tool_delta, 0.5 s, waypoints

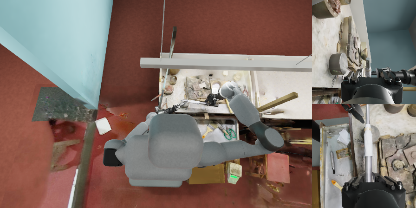R 396 1214 412, -22 98 1, 11 1 99, 23. L 234 1193 411, 87 5 48, 9 -100 -4, 39. Camera 1312, 1 95 32, 100 -1 0

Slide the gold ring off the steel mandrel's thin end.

R502503496499500500477 L495499536499499500499
